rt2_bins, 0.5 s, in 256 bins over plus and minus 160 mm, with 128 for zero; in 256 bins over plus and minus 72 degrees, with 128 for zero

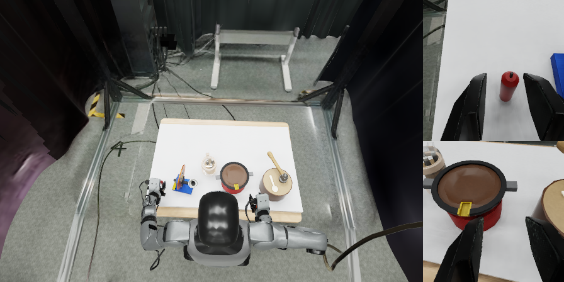R 199 -165 187, 89 17 -43, 18 -98 -1, 37. L 296 297 62, 85 -12 -51, -14 -99 0, 33. Camera -124 22 1224, 50 1 -87, 2 -100 0

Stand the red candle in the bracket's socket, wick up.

0 128 128 128 128 128 128 137 128 128 128 128 128 128 255
